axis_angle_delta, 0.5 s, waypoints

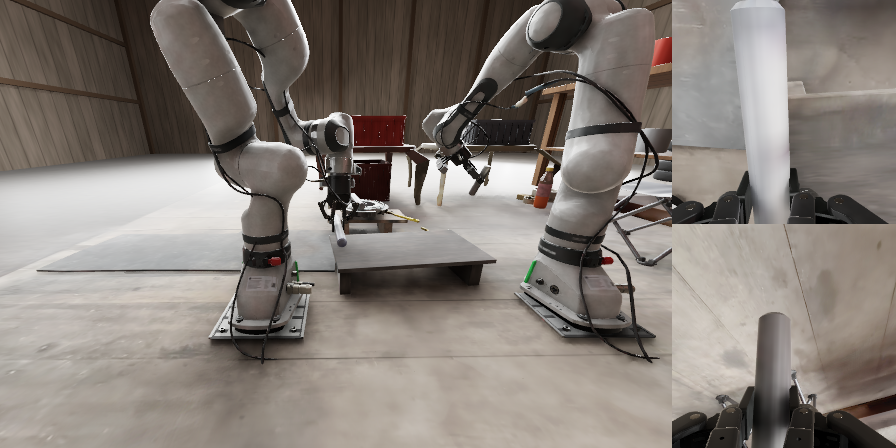R 492 -405 245, -4 -70 -71, 95 -25 19, 29. L 189 205 138, -19 2 -98, 8 -100 -4, 29. Camera -607 215 436, 94 0 -33, 0 -100 0

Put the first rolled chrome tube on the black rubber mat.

right position: -11.6 15.1 0.3; rotation: 0.61 -0.55 -0.57 25.4; gripper: 0.0
left position: 8.9 14.4 -0.4; rotation: -0.49 0.03 -0.87 3.2; gripper: 0.0
